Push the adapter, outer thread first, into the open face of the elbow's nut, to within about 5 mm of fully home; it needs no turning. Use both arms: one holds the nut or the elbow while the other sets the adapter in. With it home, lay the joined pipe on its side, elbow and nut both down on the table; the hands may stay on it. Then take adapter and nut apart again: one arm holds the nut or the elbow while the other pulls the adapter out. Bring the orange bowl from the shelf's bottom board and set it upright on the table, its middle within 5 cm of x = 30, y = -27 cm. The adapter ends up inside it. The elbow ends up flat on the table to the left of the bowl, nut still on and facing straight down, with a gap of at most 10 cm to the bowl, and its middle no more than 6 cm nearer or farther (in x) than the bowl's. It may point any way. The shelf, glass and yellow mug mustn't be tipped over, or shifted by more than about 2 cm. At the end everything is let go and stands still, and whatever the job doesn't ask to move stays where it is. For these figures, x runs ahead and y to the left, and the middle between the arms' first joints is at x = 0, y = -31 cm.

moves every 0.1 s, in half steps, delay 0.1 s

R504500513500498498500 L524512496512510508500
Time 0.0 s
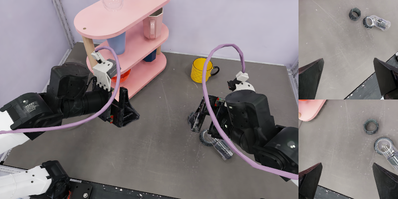C553 R538634332479558579594535499089 L482628340572548551568467435088

R509498527499496496500 L549522489521520517500
R513498538499494492500 L571534488532528523500
R510490545501490494500 L580534492541530523500
R502474548505488495500 L578528503547526522500
R501460555512486498500 L578516507550526520500
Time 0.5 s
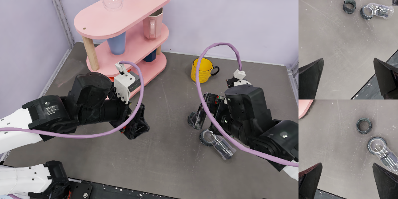C553 R542639337483565574596529496089 L493637335572554544559485421088

R498454557514486498500 L583510508552528517500
R500456559514486498500 L583512508550528518500
R500458559514486498500 L584512505550530518500
R501458561514486498500 L586508503549530516500
R501458561513486496500 L590502502551532513500
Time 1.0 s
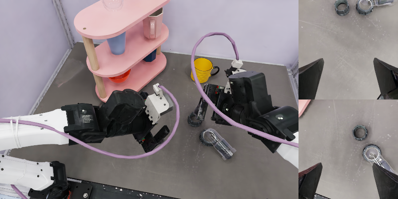C553 R545639345482566573597526500089 L507647332571557541541514410088

R501458561513486496500 L594494502551532511500
R500458559513486496500 L598486503550534509500
R501462555513486496500 L600482501550534509500
R501466551513486496500 L600484501548534510500
R500468547513486494500 L599490497549534512500
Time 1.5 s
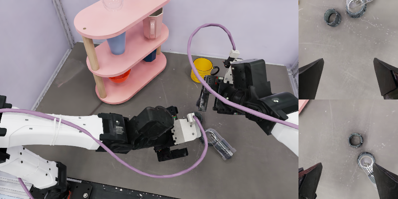C553 R547639352482568571598521504089 L520654330571559539518538409088

R499472543515488493500 L599492497547534512500
R499472541515488493500 L599496495547534514500
R500476536515490493500 L599496495547534514500
R500478535515490491500 L598496493547536514500
R499482531515490491500 L596498493545536514500
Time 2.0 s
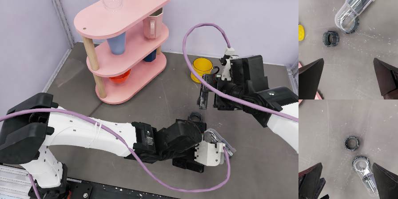C553 R548641355482569570598516509089 L535660327570561537490559420088

R499484527514490489500 L594500494545536514500
R498492521512490490500 L591504496545536514500
R495500515512490488500 L587508497543534515500
R496500513510494490500 L563498501534526508500
R497510507508494488500 L556498504532524509500
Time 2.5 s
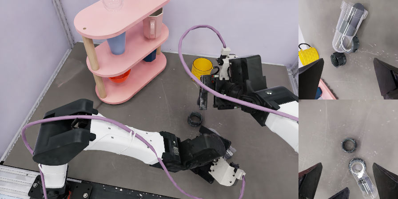C553 R549642356483569570598510515089 L550668326568564535463572441088

R497508505508496488500 L550494507530522507500
R494510503508496488500 L554494509529522505500
R495502505509496492500 L544494506523518502500
R497498507511496494500 L536496506519516503500
R497496507511498494500 L534490508516514501500
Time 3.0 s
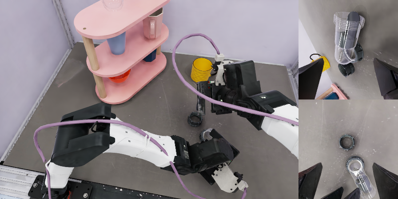C553 R548646355484571569598505517089 L554672327567565536451575455088

R497494507511498494500 L536488510516512499500
R495490505511498494500 L532494511514512500500
R495488507513498494500 L530496509514512500500
R497490505513498494500 L530496511514510500500
R497490505511498496500 L534492508512510498500
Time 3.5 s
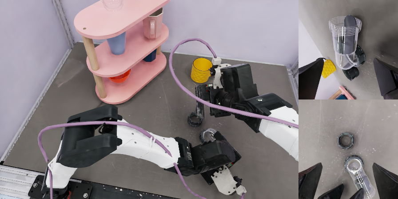C553 R548649354486572568598502518089 L556674327566566535444575464088

R497482507514498498500 L532486507509508494500
R498476511514498500500 L527482505507506493500
R496476511514498500500 L523480504505504491500
R496476511514498500500 L521480504503502491500
R495478509512498500500 L521482504503502491500
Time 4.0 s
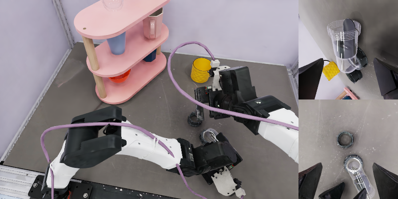C553 R548650353486571569598501518089 L558675328566566535441575469088

R497480509510500500500 L519482505503500491500
R499484506508500499500 L517484505501500494500
R501492504 L513490504
R500498502 L507494503
hold
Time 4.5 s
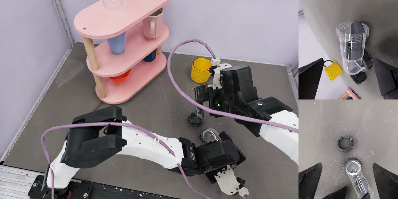C553 R548647354487568572598499519089 L561672328569563536444577470088

L496504503
L496504503
L498504502
L498504500
hold
hold
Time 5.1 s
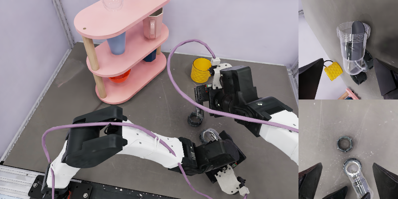C553 R548647354487568572598499519089 L560673328568564536444577470088

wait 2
L500518500
L502532500
L504536499
L509534506
L512524512
L517514515
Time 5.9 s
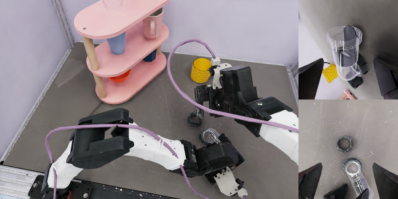C553 R548647354487568572598499519089 L561678329567565536442576470088

L519506515501498496500
L516508511499498496495
L514512510500500498495
L509512506
L507508507
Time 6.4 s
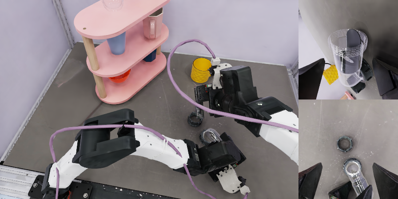C553 R548647354487568572598499519089 L564679331568563538444578471084

L505508505
L504510501
L504508501
L502510500498502500492
L500510500498500500492
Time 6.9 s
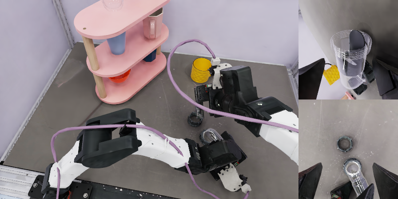C553 R548647354487568572598499519089 L565679332568563538445578471083

L500508498498500500494
L500506498
L502504498
L502504498
L502504498498502500493
L500504498498500500493
L500502498498500500495
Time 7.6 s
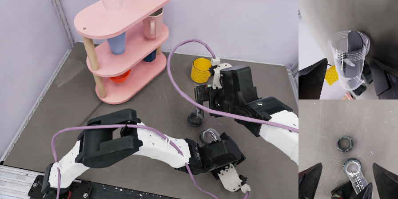C553 R548647354487568572598499519089 L565680332568563537444577470073

hold
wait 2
L500500500500500500490
L500502502500500500490
L500502502500500500484
L500504502500500500491
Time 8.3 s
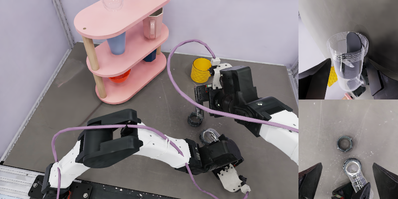C553 R548647354487568572598499519089 L565681332568564537444577470058

L500504502500500500460
L500502502500500500460
L500500502500500500460
L500502502500498500460
L500502502500500500460
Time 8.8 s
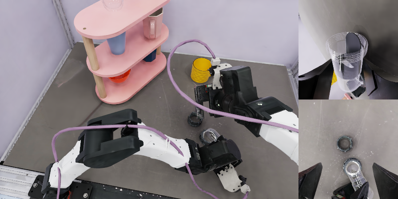C553 R548647354487568572598499519089 L565681332568564537444577470049

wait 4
L496480503491488494490
L492460501480476489490
L472448503471466485490
L454438502466460482490
L425436503464460482490
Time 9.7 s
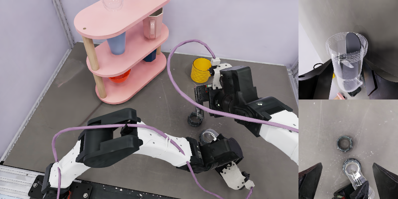C553 R548647354487568572598499519089 L564680332567564537452576456049

L403436505464458480490
L414440505475466482490
R498504502 L416444507476468480490
R498508502502498502500 L415452503476470480490
R496510503 L417460502479472483490
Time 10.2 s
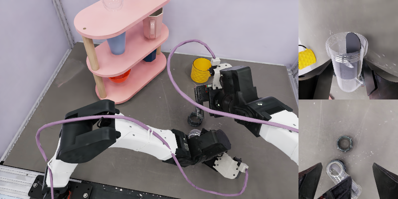C553 R548647354487568572598499519089 L551675333564566538467569436049

R497516505504498501500 L418452504478470479490
R497518507507498503500 L418446506477468476490
R495516509509498503500 L421454504480472479490
R495512509511498502500 L417456502478470478490
R494508513513498504500 L417458502473468476490
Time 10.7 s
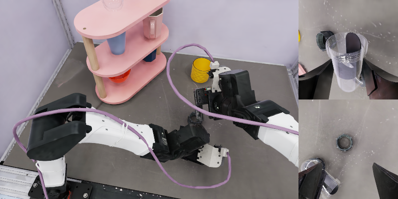C553 R548650354487568572598499519089 L535672335562567541485561422049

R494504511513498504500 L427468499478474481490
R494504511513496504500 L423466501476472480490
R494504513513496504500 L421470500472470479490
R494506513515496503500 L410478498466464480490
R494508513515496503500 L409476500464462480490
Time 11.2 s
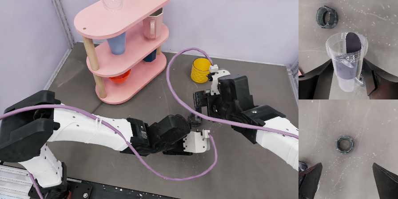C553 R548653355486566574598499519089 L522668337562566542507549413049

R494508513515496503500 L420478498464460480490
R495506515517496503500 L424486495464462480490
R495504515517496503500 L432492492462462482490
R495506515517494503500 L436496493460462483490
R495504515517494503500 L448494493460462483490
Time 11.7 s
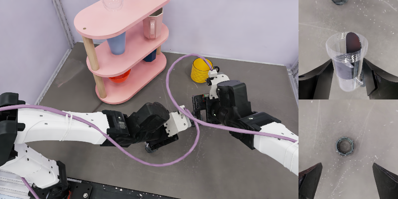C553 R547657355485563576598499520089 L510665339560567543534527410049

R495504515517496505500 L454496492460460483490
R493506516517496505500 L463500488460462483490
R493506516517496503500 L469500487460462483490
R495506515517496503500 L476498490462462480490
R495508517515496503500 L480494491462460480490
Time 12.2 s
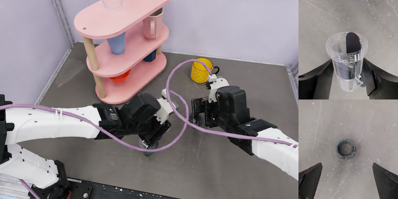C553 R547660356483558580598500522089 L504665340556572541560499420049

R497512515515496503500 L484488493462460480490
R495516515514496502500 L488486492462460478490
R494518513513496502500 L491482495464460478490
R495518515513496502500 L495476497466460478490
R497516515513496502500 L498474498466460478490
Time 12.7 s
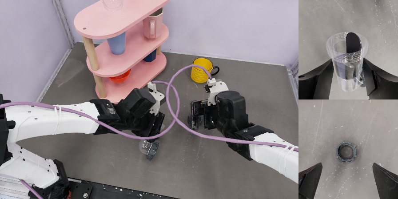C553 R546663357481554582597500523089 L501667341553575539577476441049

R495516515514496502500 L498474498465460476490
R494516513514496502500 L498476498463460476490
R496516513514496502500 L496478499464460478490
R496514513515496503500 L497478496464460478490
R497512515515496503500 L499478496464462478490
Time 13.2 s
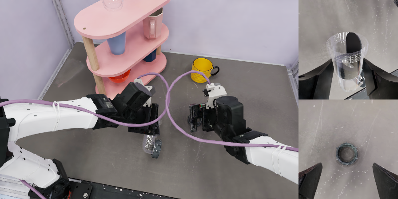C553 R545667358479551584597500524089 L501666342552577536584459466049

R495512515515494503500 L499478496464462478490
R497512515515496503500 L497478496464462478490
R498512513514496502500 L500478498464460478490
R500512512514496502500 L499480496464460478490
R500510514514496502500 L497480496464460478490
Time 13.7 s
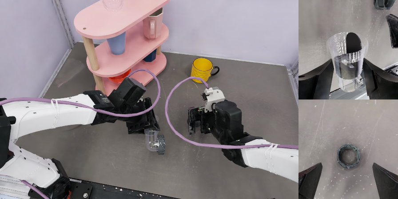C553 R544671359477546586597500526089 L500665344553578533583444502049

R500510514515496503500 L497482496462462478490
R502504512513498502500 L495486493471472485490
R501498508511498502500 L496490489482484491490
R501492508511500502500 L497492484491494495490
R503494506508500501500 L495492485
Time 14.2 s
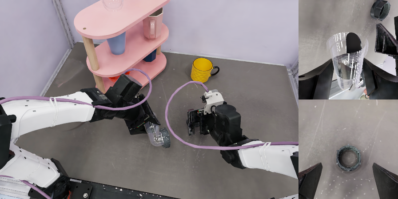C553 R544673360476543587596500527089 L500664345554578530575439524049

R503498504506500501500 L495494485
R504502501 L495494485
R504504501 L494494487
R504502501 L494494489
L495498493
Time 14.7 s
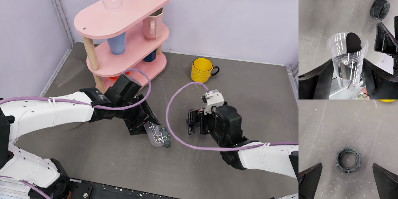C553 R544672360475541588596500527089 L500663345554578530574438526049

L497504494
L497510496
L497508496
L500506498
hold
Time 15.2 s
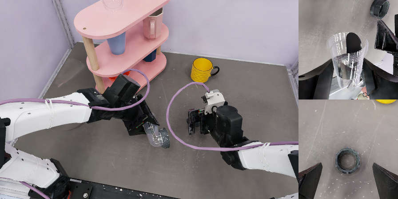C553 R544672361475540588596500527089 L499663344555578530574438526049

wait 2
R497514507
R496526513498498500500
R495532517
R497520515
R493504519506498501500
R490494524509496503500
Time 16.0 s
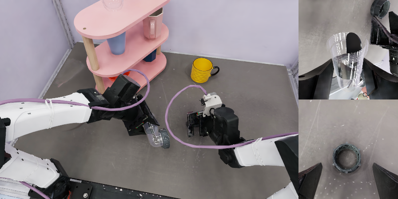C553 R544678361475544587596500528089 L499663344555578530574438526049

R490498524508498501500
R490502524506498501500
R490492526507498503500
R490488526509498503500
R489484528509498503500
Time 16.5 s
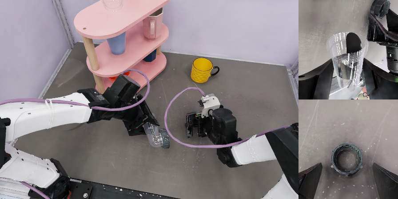C553 R544682362474544586596500529089 L499663344555578530574438526049

R489480528509500503493
R490478526509500503493
R492476524509500503490
R492476522509500503494
R492478522509500503492
